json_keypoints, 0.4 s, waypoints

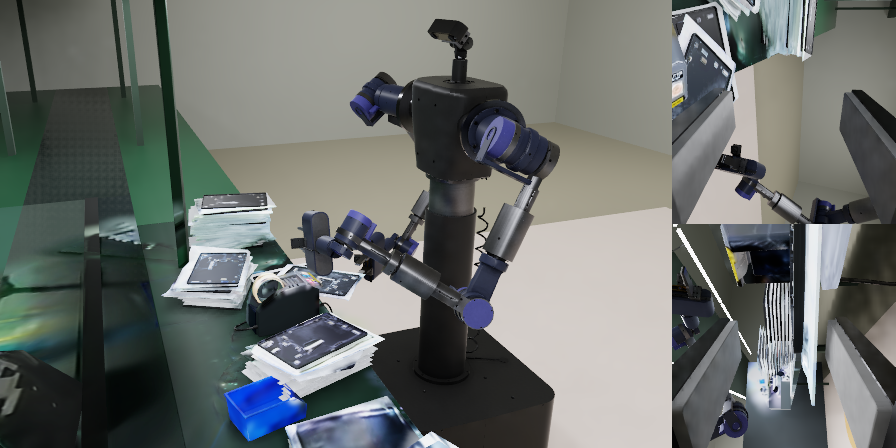R 175 -194 29, 73 68 1, 0 0 -100, 36. L 458 97 288, 0 -97 -25, 0 -25 97, 46. Camera 936 1677 930, -32 -88 -34, -94 34 0
{"right": {"points": [87.0, -275.6, 28.6, 174.6, -193.7, 57.4, 174.8, -193.5, 1.1]}, "left": {"points": [457.6, 212.7, 318.2, 457.9, 88.3, 319.4, 457.7, 105.0, 256.0]}}

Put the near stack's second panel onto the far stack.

{"right": {"points": [110.3, -250.6, 26.7, 198.1, -168.7, 54.2, 197.9, -168.6, -1.0]}, "left": {"points": [457.9, 212.8, 318.1, 458.1, 88.4, 319.3, 457.8, 105.0, 255.9]}}
